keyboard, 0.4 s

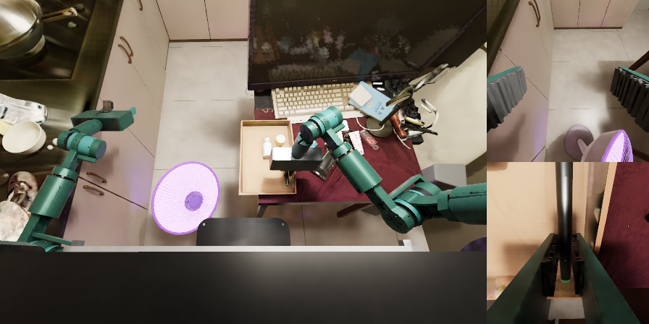R 160 800 282, 0 100 -1, 100 0 -1, 13. L -454 729 500, 1 65 76, 100 -1 -1, 80. Base. Camera 842, 0 93 37, 100 0 0

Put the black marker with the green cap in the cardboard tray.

R> a2 f17 s2 z15 B 0 0 0.1
